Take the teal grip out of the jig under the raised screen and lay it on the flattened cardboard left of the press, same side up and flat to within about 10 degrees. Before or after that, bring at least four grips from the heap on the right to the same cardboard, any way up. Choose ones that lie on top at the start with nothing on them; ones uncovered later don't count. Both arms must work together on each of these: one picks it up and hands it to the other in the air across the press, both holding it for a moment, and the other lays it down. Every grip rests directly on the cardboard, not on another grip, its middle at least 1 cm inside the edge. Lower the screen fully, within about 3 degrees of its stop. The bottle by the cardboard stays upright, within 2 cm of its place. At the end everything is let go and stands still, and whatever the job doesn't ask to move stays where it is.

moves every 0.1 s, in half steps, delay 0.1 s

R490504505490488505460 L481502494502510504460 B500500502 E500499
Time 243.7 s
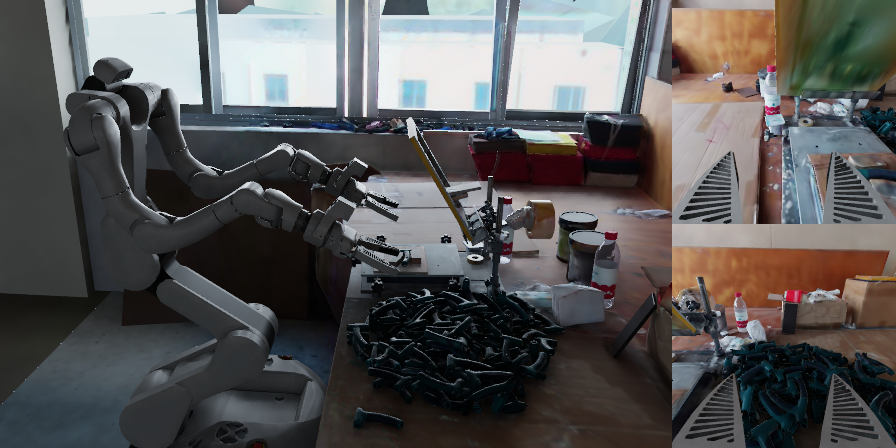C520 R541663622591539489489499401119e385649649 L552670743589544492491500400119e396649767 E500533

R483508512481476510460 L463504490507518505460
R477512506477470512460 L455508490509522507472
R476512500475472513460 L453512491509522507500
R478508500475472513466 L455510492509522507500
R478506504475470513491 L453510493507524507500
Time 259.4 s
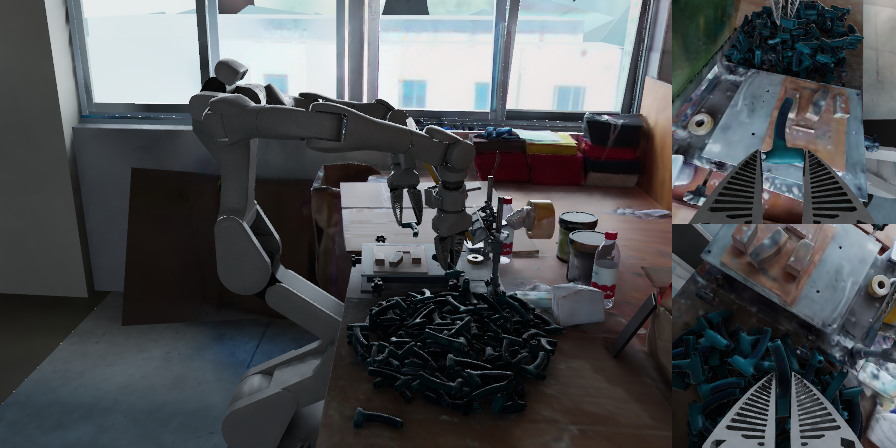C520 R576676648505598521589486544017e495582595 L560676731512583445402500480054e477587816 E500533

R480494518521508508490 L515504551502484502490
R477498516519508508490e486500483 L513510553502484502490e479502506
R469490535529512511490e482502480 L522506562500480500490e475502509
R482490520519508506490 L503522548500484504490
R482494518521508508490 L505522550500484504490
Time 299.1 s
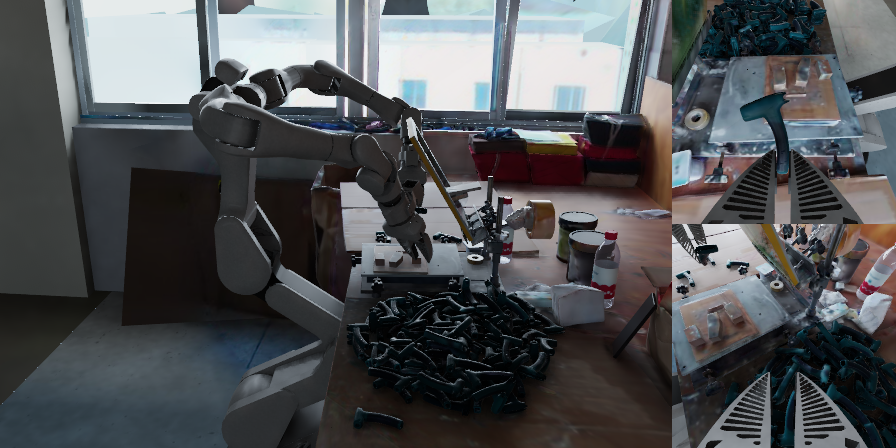C520 R559666637540581543579493440031e452576568 L563679747498586449400503509016e493562807 E500533

R516500456478510502500 L517510547522496500490
R516502456478510502500 L516514545522496500490e516478480
R520506440472514503500 L518522559530496501490e523476474
R516504454476510502500 L523510546524498498490
R512510455476510504500 L520516544522498498490
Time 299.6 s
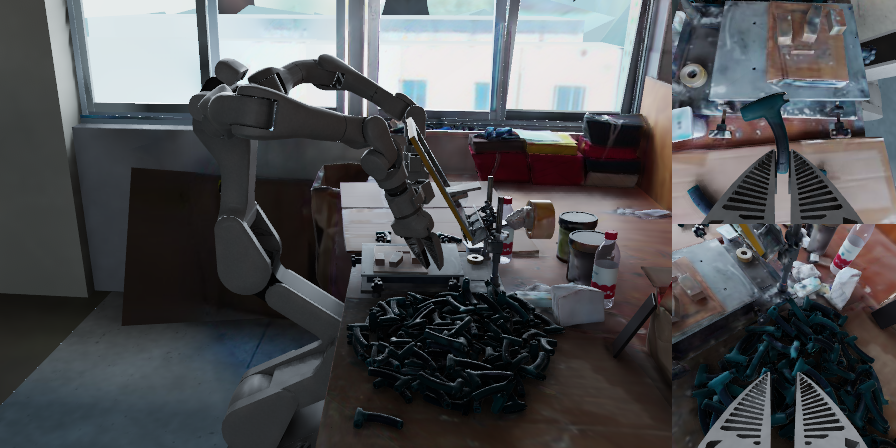C520 R564666625542589519572480434031e460569571 L566683760498595469400500507016e496557803 E500533

R516514440472514505500 L518530559528496499490
R512512455478510504500 L515522545522496500490
R510516455476510504500 L510528543524496502490
R514520442470516505500 L512542555530496501490
R510516455476510504500 L508534541524498500490
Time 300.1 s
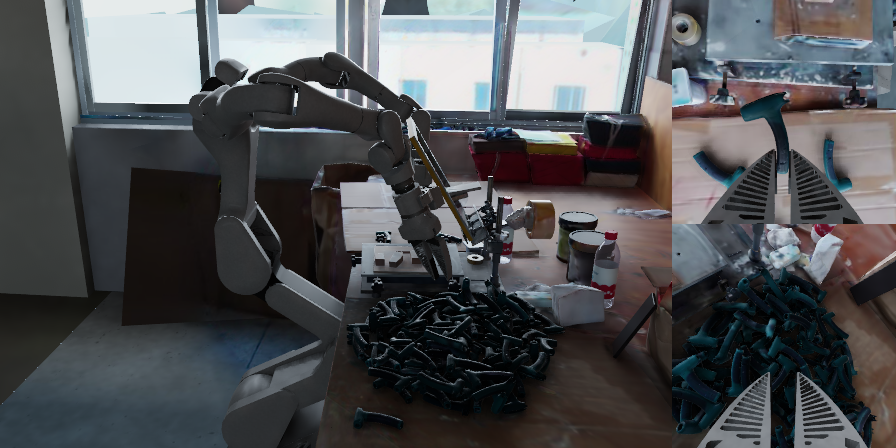C520 R568669612540591496565468431031e471564576 L569689772499600490400499504016e501556797 E500533

R506522457477510506500 L506538538524496500490
R509524449475514507500 L506548542526496501490
R508522459478510504500 L503544534522498502490
R503526470488504503500 L500536524514498501490
R501528472 L500534518510498499490
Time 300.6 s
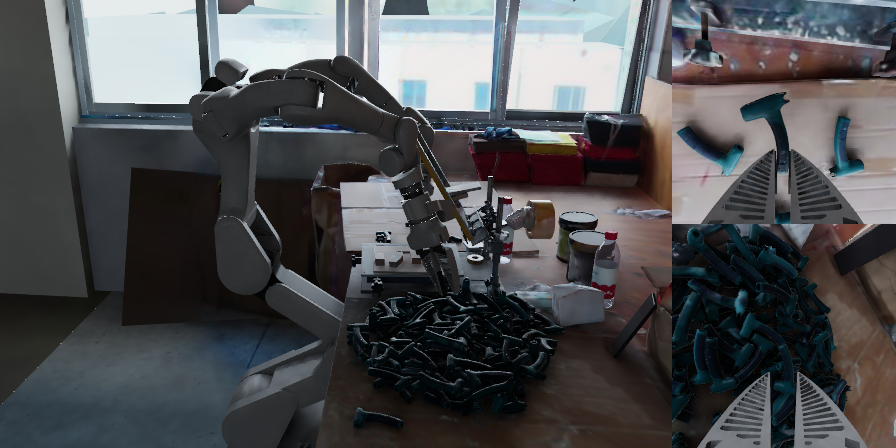C520 R571673601536590475560457432031e482564583 L571698780498600510400498502016e508559788 E500533

R501528472 L500532518508498499490
R500524478 L499526514
R500520482 L499520512504500500490
R498516484 L501516510
R499514486 L501514510504498500490
